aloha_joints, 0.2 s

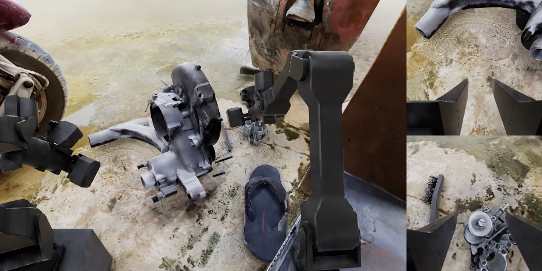R joints 3 136 70 17 -2 -10, 520 -214 82, 65 8 -75, 21 -97 9, 62. L joints 17 74 22 -16 20 39, 237 261 159, 43 -23 -87, -44 -90 2, 30. Camera -154 -39 687, 69 -1 -72, 0 -100 2
[0.290, 1.298, 0.378, -0.271, 0.352, 0.676, 0.35, 0.059, 2.378, 1.223, 0.297, -0.038, -0.170, 0.72]

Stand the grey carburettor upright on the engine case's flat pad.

[0.290, 1.298, 0.378, -0.271, 0.352, 0.676, 0.35, 0.069, 2.370, 1.218, 0.294, -0.013, -0.131, 0.70]
